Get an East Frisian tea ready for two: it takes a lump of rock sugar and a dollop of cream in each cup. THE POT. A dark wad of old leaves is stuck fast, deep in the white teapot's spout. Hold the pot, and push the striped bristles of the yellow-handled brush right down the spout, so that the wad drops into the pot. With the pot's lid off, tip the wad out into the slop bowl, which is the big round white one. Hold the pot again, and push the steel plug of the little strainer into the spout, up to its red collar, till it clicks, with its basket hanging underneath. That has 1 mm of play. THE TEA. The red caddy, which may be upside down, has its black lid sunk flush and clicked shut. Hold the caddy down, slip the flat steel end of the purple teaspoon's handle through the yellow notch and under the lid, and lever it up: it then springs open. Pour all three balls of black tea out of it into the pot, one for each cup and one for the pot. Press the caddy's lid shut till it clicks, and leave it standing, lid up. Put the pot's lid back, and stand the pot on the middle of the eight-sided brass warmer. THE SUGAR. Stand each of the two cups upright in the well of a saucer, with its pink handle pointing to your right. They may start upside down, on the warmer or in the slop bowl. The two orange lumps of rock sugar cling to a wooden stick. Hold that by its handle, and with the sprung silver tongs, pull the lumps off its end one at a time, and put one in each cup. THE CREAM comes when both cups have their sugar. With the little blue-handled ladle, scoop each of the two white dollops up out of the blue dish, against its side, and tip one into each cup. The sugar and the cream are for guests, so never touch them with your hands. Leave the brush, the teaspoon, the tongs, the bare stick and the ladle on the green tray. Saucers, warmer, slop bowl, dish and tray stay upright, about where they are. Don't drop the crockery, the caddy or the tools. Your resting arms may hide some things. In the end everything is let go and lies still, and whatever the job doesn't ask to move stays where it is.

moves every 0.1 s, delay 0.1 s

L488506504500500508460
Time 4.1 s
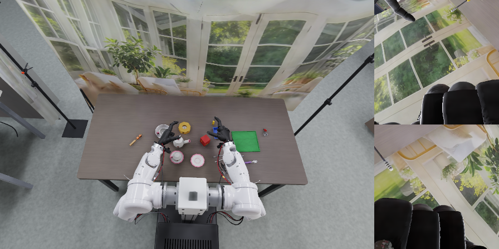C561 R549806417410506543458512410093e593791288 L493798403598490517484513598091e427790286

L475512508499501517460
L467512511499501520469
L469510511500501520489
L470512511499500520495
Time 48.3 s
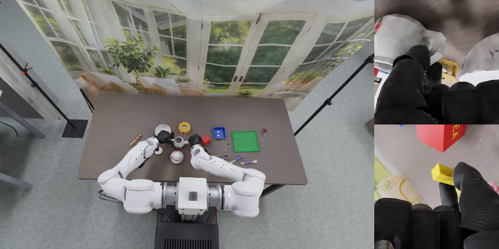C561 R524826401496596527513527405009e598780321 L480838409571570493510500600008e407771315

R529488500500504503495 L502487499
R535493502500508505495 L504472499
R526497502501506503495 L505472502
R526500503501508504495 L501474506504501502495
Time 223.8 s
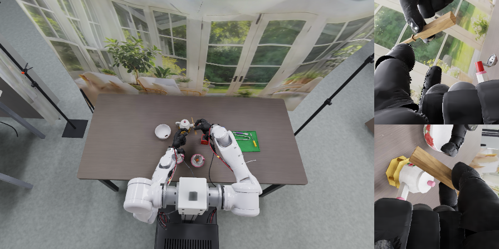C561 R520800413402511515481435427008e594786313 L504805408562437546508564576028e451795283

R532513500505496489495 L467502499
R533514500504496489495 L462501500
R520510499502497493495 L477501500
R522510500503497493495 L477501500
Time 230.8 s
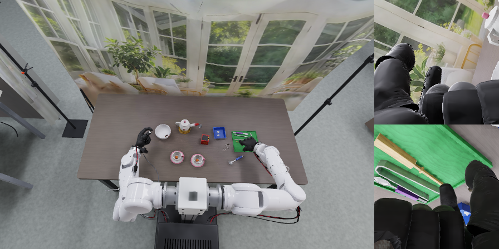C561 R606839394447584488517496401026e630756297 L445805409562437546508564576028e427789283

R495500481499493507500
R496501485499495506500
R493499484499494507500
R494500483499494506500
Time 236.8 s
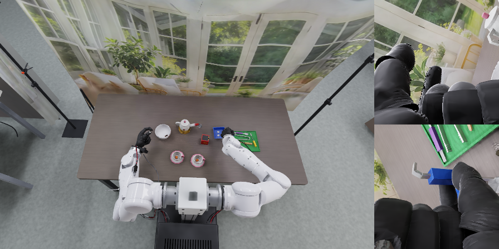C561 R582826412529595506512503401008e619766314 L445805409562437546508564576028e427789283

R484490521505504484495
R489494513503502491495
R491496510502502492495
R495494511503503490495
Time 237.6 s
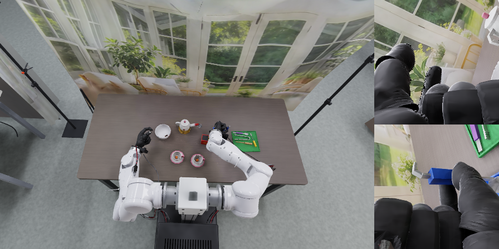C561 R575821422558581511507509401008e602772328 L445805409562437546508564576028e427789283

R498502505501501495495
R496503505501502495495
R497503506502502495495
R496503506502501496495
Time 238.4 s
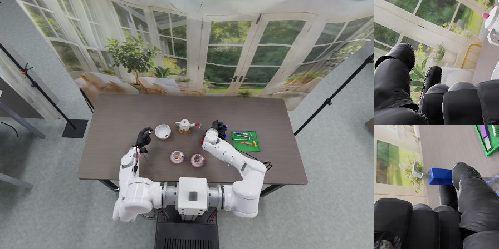C561 R573822426566574512506511401008e596774331 L445805409562437546508564576028e427789283

R501510499
R501521499
R501525498
R501522498
R497514498
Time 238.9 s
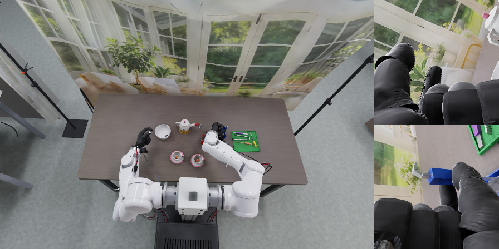C561 R573828426566574512505512401008e594775331 L445805409562437546508564576028e427789283

R493509498
R487504499
R485502498
R485501498
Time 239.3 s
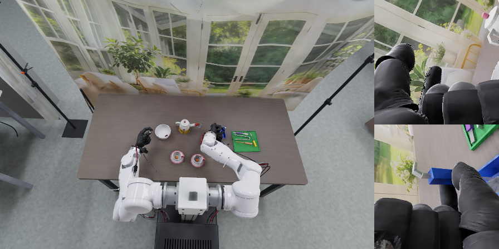C561 R569832425566574512505511401008e591777332 L445805409562437546508564576028e427789283

R486500499
R490500499
R492500500500500502495
R501499500499501509495
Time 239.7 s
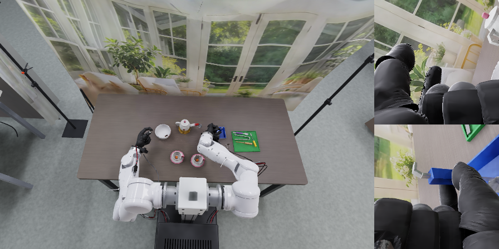C561 R565832425565575512505511401008e590777332 L445805409562437546508564576028e427789283

R507498501498501516495
R514495501499501519495
R514494501500501519495
R513494500499501518495
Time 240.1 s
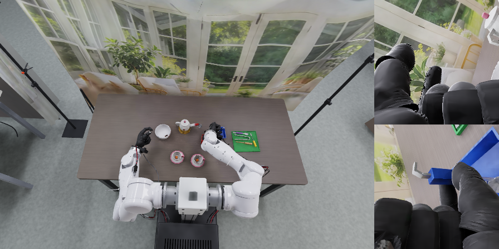C561 R567831425544589510502510401008e596776328 L445805409562437546508564576028e427789283

R512493500499500518495
R513492501499500518495
R514493501499501518495
R514493501499501518495
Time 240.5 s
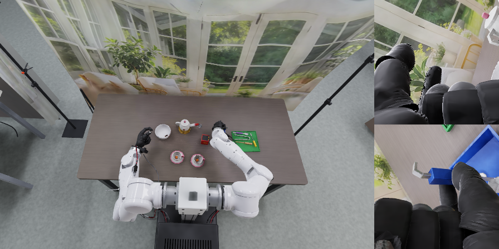C561 R570829425522597508500508400008e604774324 L445805409562437546508564576028e427789283

R514493500499501518495
R511494500500501510495
R507497500
hold
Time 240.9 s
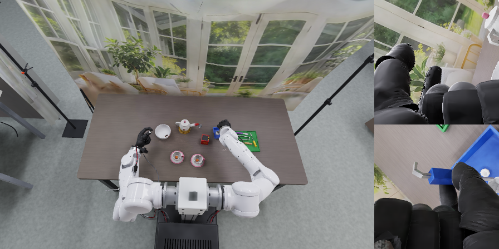C561 R574827425503600507498507400008e610772319 L445805409562437546508564576028e427789283

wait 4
R496488497501492500495
R491475494502484501495
R489473491503481501495
R487479488503481500495
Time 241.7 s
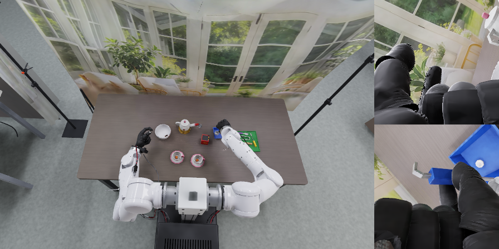C561 R571821424501600509513509401008e614769317 L445805409562437546508564576028e427789283

R482490483503481500495
R478496480503481500495
R475502478502481500495
R475502478502481500495
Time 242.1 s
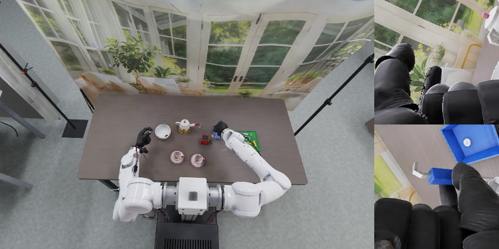C561 R561816416496599514543515411008e621764312 L445805409562437546508564576028e427789283

R475502478502482500495
R475503478502482500495
R475502478502481500495
R475502478502481500495
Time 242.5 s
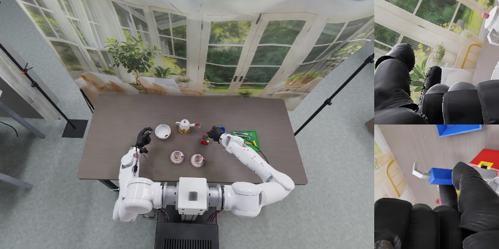C561 R552816409492598516563518424008e623762310 L445805409562437546508564576028e427789283

R475501480502481500495
R475501480502481501495
R475501480502481501495
R477502481502482500495
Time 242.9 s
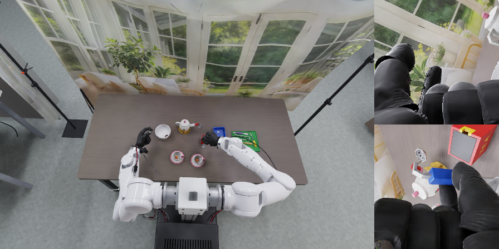C561 R541816400486598516581521446008e624761311 L445805409562437546508564576028e427789283

R486501490501490500495
R486500491501491500495
R485500489502489500495
R484501489501489501495
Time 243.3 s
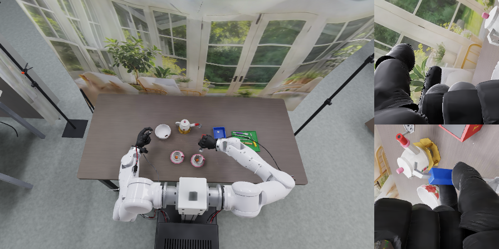C561 R534817395483597516590522462008e623761312 L445805409562437546508564576028e427789283

R490501493501493500495
R492503495501494500495
R493505495501493500495
R494507496501494500495
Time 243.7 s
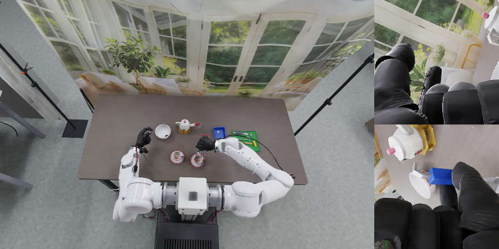C561 R530817391481597515594523473008e622761314 L445805409562437546508564576028e427789283

R495506497500495500495
R495505497500495500495
R495505498501495500495
R495505498501496500495
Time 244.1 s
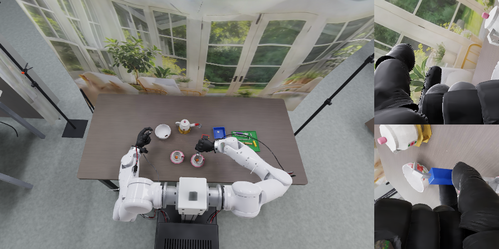C561 R528819390480597514595523481008e621762315 L445805409562437546508564576028e427789283

R496503499
R498501500
hold
hold
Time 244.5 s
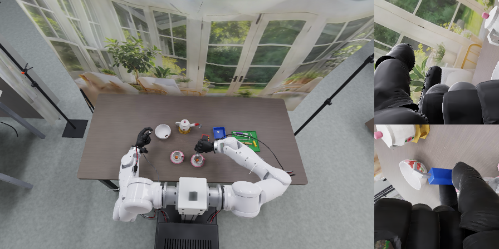C561 R527820389479597514596523483008e621762315 L445805409562437546508564576028e427789283

R500500496508500502495
R501500491515500504495
R504504483515499504495
R504505483515499504495
R504504484516500504495
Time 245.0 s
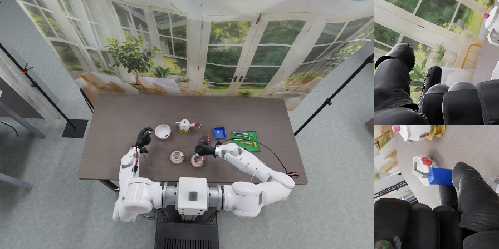C561 R528820387474590535594531489008e624762310 L445805409562437546508564576028e427789283

R503504483516500504495
R503505483515500504495
R504505484515501504495
R505506485515501504495
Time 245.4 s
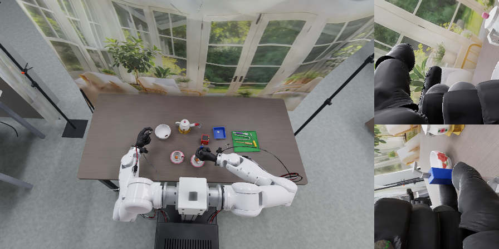C561 R528819382469576556592539499008e626761303 L445805409562437546508564576028e427789283

R505507484515500504495
R504507485514500503495
R503507488512501503495
R502505490509501503495
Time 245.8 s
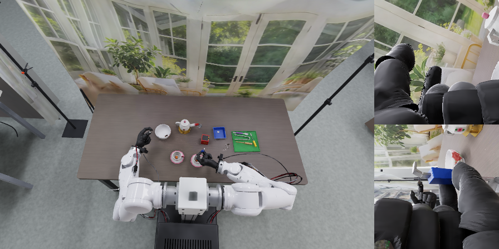C561 R530820376465560572590543508008e625763299 L445805409562437546508564576028e427789283

R501505494504500501495
R501503495505500501495
R502501494508500502495
R502504493508501502495
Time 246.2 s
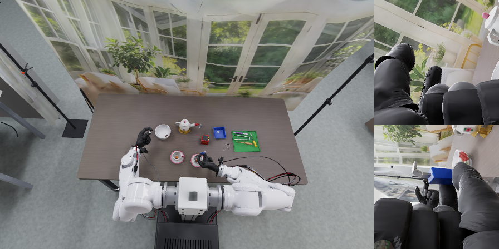C561 R531821374463551578589544513008e624766298 L445805409562437546508564576028e427789283

R502504494507501502495
R501502496504500502495
R501501500
R501500501
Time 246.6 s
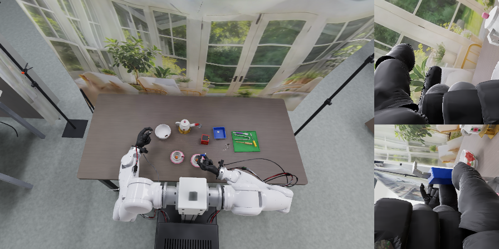C561 R531822371462543582588545517008e623768296 L445805409562437546508564576028e427789283

hold
hold
R500494501
R500488501
R503481505498506499495
